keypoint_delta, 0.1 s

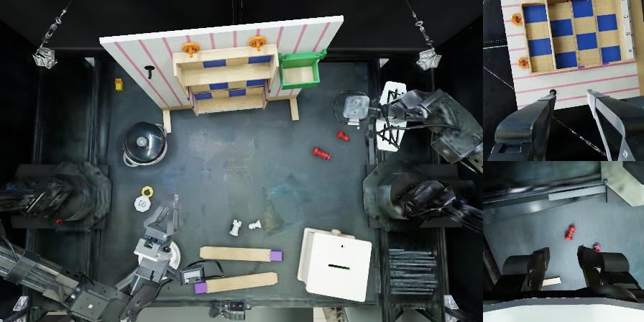R 336 692 168, -4 100 8, -16 8 -98, 36. L -130 576 -16, 37 13 92, -7 99 -11, 30. Camera 855, 1 99 11, 100 -1 0

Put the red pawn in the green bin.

R513532498504503495487498490 L500500500500495500500504499
